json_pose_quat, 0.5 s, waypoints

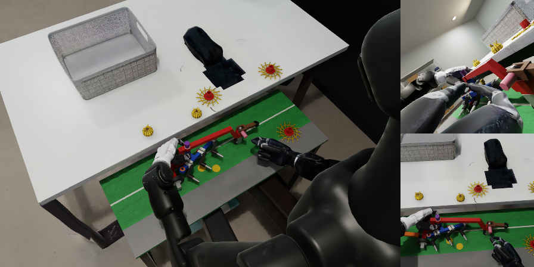R 384 -67 3, 58 76 29, 71 -30 -63, 4, tips 0 95 164, -1 124 180, -14 93 121, -32 100 124, -51 106 119. L 463 138 -30, -10 -71 -70, 99 -15 1, 19, tips -3 103 162, -4 147 168, 12 111 112, 28 109 113, 48 110 110. Camera -14 345 882, 48 -26 -84, -47 -88 0
{"right": {"position": [0.384, -0.067, 0.003], "rotation": [0.588, -0.595, -0.059, -0.546], "gripper": 0.004, "thumb": [0.000, 0.095, 0.164], "index": [-0.001, 0.124, 0.180], "middle": [-0.014, 0.093, 0.121], "ring": [-0.032, 0.100, 0.124], "little": [-0.051, 0.106, 0.119]}, "left": {"position": [0.463, 0.138, -0.030], "rotation": [0.255, 0.700, 0.601, -0.290], "gripper": 0.019, "thumb": [-0.003, 0.103, 0.162], "index": [-0.004, 0.147, 0.168], "middle": [0.012, 0.111, 0.112], "ring": [0.028, 0.109, 0.113], "little": [0.048, 0.110, 0.110]}}

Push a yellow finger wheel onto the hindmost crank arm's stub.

{"right": {"position": [0.370, -0.128, 0.006], "rotation": [0.498, -0.592, -0.338, -0.536], "gripper": 0.022, "thumb": [0.000, 0.093, 0.165], "index": [-0.001, 0.128, 0.182]}, "left": {"gripper": 0.000, "thumb": [-0.003, 0.102, 0.162], "index": [-0.004, 0.146, 0.168]}}
